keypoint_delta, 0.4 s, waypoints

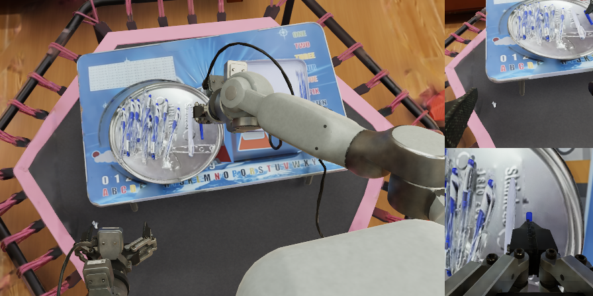R -48 1233 630, -30 92 26, 96 28 11, 4. L -202 1133 354, -6 61 79, 100 0 7, 100. Camera 1262, 0 91 42, 100 0 0

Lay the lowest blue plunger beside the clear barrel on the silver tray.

R498511501508500504500498501
